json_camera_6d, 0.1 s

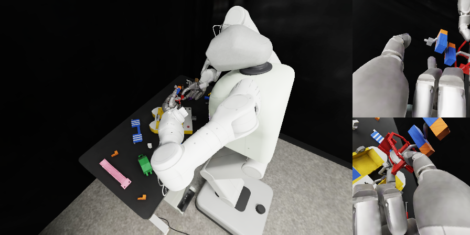R 47 -142 1058, -82 51 -25, -15 -61 -78, 30, tips -46 -77 197, -45 -117 199, -24 -79 96, -4 -83 91, 16 -88 80. L -10 -140 926, 42 -83 37, -32 24 92, 49, tips -49 66 199, -48 124 199, -25 76 100, -5 79 94, 14 83 85. Camera 935, 0 -67 -74
{"right": {"position": [0.047, -0.142, 1.058], "rotation": [0.548, 0.606, -0.577, -0.146, -0.610, -0.779], "gripper": 0.030, "thumb": [-0.046, -0.077, 0.197], "index": [-0.045, -0.117, 0.199], "middle": [-0.024, -0.079, 0.096], "ring": [-0.004, -0.083, 0.091], "little": [0.016, -0.088, 0.080]}, "left": {"position": [-0.010, -0.140, 0.926], "rotation": [0.846, 0.507, 0.165, -0.323, 0.241, 0.915], "gripper": 0.049, "thumb": [-0.049, 0.066, 0.199], "index": [-0.048, 0.124, 0.199], "middle": [-0.025, 0.076, 0.100], "ring": [-0.005, 0.079, 0.094], "little": [0.014, 0.083, 0.085]}}

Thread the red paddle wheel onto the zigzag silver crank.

{"right": {"position": [0.034, -0.141, 1.060], "rotation": [0.518, 0.623, -0.586, -0.151, -0.608, -0.780], "gripper": 0.014, "thumb": [-0.046, -0.077, 0.197], "index": [-0.045, -0.117, 0.199], "middle": [-0.024, -0.079, 0.096], "ring": [-0.004, -0.083, 0.091], "little": [0.016, -0.088, 0.080]}, "left": {"position": [-0.012, -0.136, 0.927], "rotation": [0.868, 0.473, 0.153, -0.306, 0.266, 0.914], "gripper": 0.051, "thumb": [-0.049, 0.066, 0.199], "index": [-0.047, 0.123, 0.199], "middle": [-0.025, 0.076, 0.100], "ring": [-0.005, 0.079, 0.094], "little": [0.014, 0.083, 0.085]}}
